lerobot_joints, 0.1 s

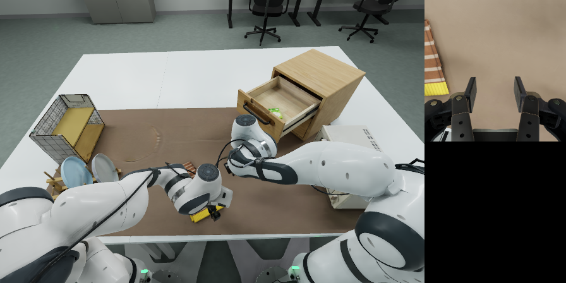R joints 22 -8 13 -136 4 127 14, 381 -103 119, 0 0 -100, 35 -94 0, 48. L joints -40 -11 -21 -149 -3 137 7, 234 33 49, 4 2 -100, -89 -46 -4, 68. Camera -123 12 956, 64 0 -77, -2 -100 -2
{"right_j1.pos": 22.0, "right_j2.pos": -7.8, "right_j3.pos": 13.0, "right_j4.pos": -135.8, "right_j5.pos": 3.6, "right_j6.pos": 127.2, "right_j7.pos": 13.8, "right_grip.pos": 55, "left_j1.pos": -39.9, "left_j2.pos": -11.2, "left_j3.pos": -21.5, "left_j4.pos": -148.8, "left_j5.pos": -2.9, "left_j6.pos": 137.4, "left_j7.pos": 6.9, "left_grip.pos": 78}

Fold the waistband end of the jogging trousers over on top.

{"right_j1.pos": 22.0, "right_j2.pos": -7.8, "right_j3.pos": 13.0, "right_j4.pos": -135.8, "right_j5.pos": 3.6, "right_j6.pos": 127.2, "right_j7.pos": 13.8, "right_grip.pos": 55, "left_j1.pos": -39.3, "left_j2.pos": -8.0, "left_j3.pos": -21.0, "left_j4.pos": -149.7, "left_j5.pos": -2.9, "left_j6.pos": 140.9, "left_j7.pos": 7.2, "left_grip.pos": 78}
